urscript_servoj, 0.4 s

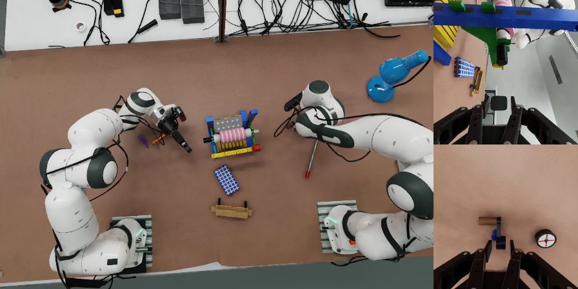R joints 16 22 4 -125 -6 133 -9, 462 -367 44, -22 -13 -97, 56 -83 -1, 38. L joints -4 50 -10 -95 -51 69 57, 370 190 167, -80 -60 6, 4 3 100, 45. Camera 237 72 1203, 14 -1 -99, -7 -100 0
servoj([0.2849, 0.3848, 0.0730, -2.1823, -0.1030, 2.3170, -0.1541]) # right
rq_move(144) # right
servoj([-0.0688, 0.8768, -0.1749, -1.6635, -0.8870, 1.2093, 0.9964]) # left
rq_move(126) # left

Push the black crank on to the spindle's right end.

servoj([0.2881, 0.4036, 0.0711, -2.1670, -0.1054, 2.3155, -0.1484]) # right
rq_move(125) # left
